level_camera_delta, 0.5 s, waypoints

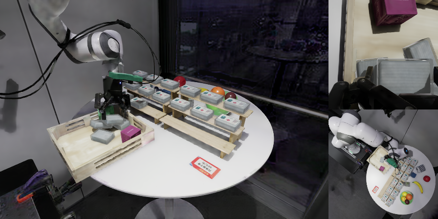R -207 396 633, 3 87 -49, -69 -33 -64, 83. Camera 453, -1 49 87, 100 1 0

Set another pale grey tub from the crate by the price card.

R499503497501501499501
